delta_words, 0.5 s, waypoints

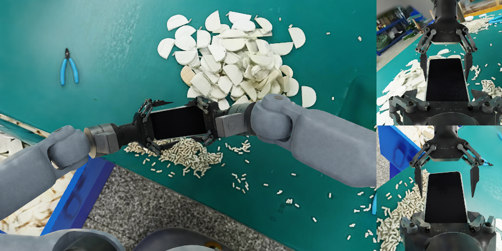R 1 1057 332, -61 76 22, -17 -39 90, 84. L -31 1054 330, 83 44 36, 17 41 -90, 103. Camera 1179, 0 96 29, 100 0 0

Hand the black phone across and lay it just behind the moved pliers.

R up 3 away 2 tipaway 0 close 41 L right 1 down 3 away 1 tipaway 0 open 1
